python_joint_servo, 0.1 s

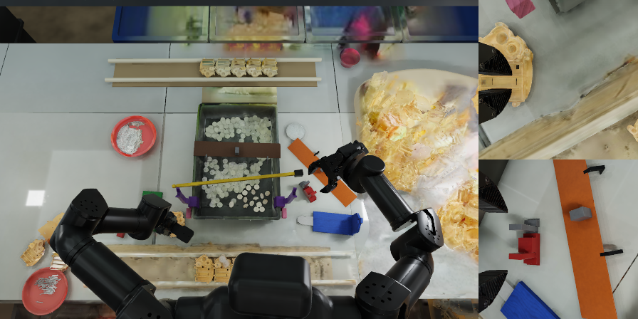R joints -47 -46 57 -77 -164 8 -80, 453 -250 115, -12 23 -97, -87 -49 0, 72. L joints -98 52 -156 -110 7 22 -23, 289 330 16, 0 0 -100, -86 51 0, 17. Camera 74 59 1389, 35 0 -94, 0 -100 0
right.servo_j([-0.816, -0.797, 0.994, -1.339, -2.861, 0.138, -1.388])
right.gripper.move(0.072)
left.servo_j([-1.702, 0.911, -2.722, -1.924, 0.129, 0.385, -0.409])
left.gripper.move(0.017)

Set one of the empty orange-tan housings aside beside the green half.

right.gripper.move(0.073)
left.servo_j([-1.703, 0.907, -2.724, -1.924, 0.125, 0.383, -0.409])
left.gripper.move(0.032)
